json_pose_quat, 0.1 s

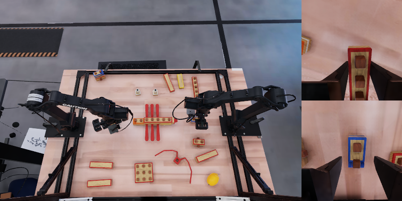R 36 -258 60, 0 -1 -100, 100 -6 0, 49. L -3 222 73, 0 0 -100, -38 92 0, 31. Camera -301 15 1024, 42 0 -91, -1 -100 0
{"right": {"position": [0.036, -0.258, 0.060], "rotation": [0.004, 0.727, 0.687, -0.003], "gripper": 0.049}, "left": {"position": [-0.003, 0.222, 0.073], "rotation": [0.001, -0.196, 0.981, 0.001], "gripper": 0.031}}

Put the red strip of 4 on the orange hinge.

{"right": {"position": [0.036, -0.257, 0.060]}, "left": {"position": [0.001, 0.201, 0.078], "rotation": [0.000, -0.281, 0.960, 0.001], "gripper": 0.000}}
